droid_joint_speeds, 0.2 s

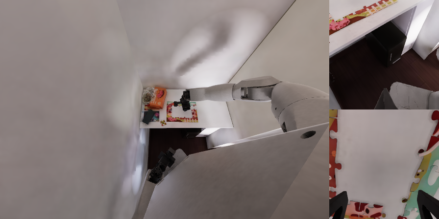R joints -27 -56 69 75 -12 -37 37, 432 -422 82, -2 0 -100, 87 -49 -2, 75. L joints -17 34 -49 -109 -7 18 21, 201 -66 181, 20 -75 -63, -97 -25 -1, 0. Torso joints -36. Base. Head -38 65. Camera 183 7 983, 34 -27 -90, -62 -79 0

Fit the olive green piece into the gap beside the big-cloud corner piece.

[-0.02, 0.12, 0.03, 0.10, 0.04, -0.09, -0.01, 0.16, 0.00, 0.00, 0.00, 0.00, 0.00, 0.00, 0.00, 1.00, 0.000, 0.000, 0.000, 0.00, 0.00, 0.00]
